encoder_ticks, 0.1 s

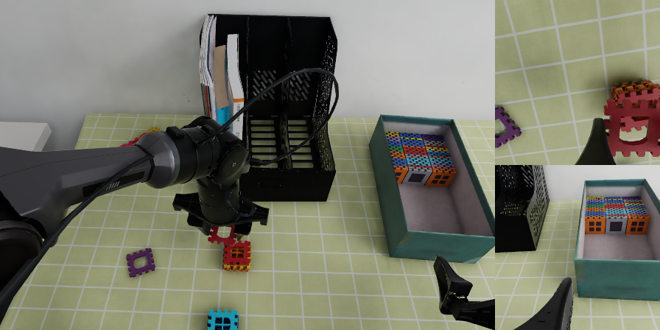R joints 1 -1 0 1 26 3, 169 -293 151, 93 3 -36, 1 -100 -5, 100. L joints -44 103 -68 2 56 -33, 261 69 88, 8 -2 -100, -18 -98 0, 47. Camera -55 34 629, 65 -1 -76, 1 -100 1
2063,2035,2053,2054,2345,2082,100,1550,3221,1269,2066,2685,1668,47

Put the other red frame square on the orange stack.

2063,2035,2053,2054,2345,2082,100,1513,3238,1239,2082,2712,1559,35
